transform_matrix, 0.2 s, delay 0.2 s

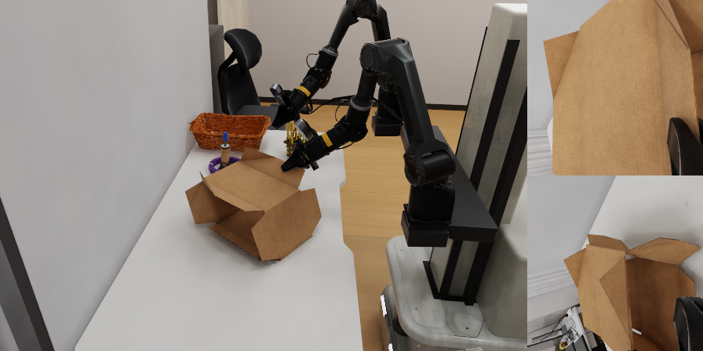R 374 -117 211, 58 59 -55, -39 -39 -83, 0. L 330 83 164, 83 19 -52, -37 -51 -78, 3. Camera 276 1183 758, 9 -87 -49, -99 -11 0
right matrix: 0.711 -0.392 0.584 0.374 -0.703 -0.390 0.594 -0.117 -0.005 -0.833 -0.553 0.211; gripper: 0.000
left matrix: 0.412 -0.370 0.833 0.330 -0.839 -0.509 0.189 0.083 0.354 -0.777 -0.520 0.164; gripper: 0.003

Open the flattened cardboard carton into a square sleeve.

right matrix: 0.711 -0.393 0.583 0.374 -0.703 -0.391 0.594 -0.118 -0.005 -0.832 -0.554 0.211
left matrix: 0.408 -0.371 0.834 0.306 -0.840 -0.510 0.184 0.100 0.357 -0.776 -0.520 0.162; gripper: 0.000
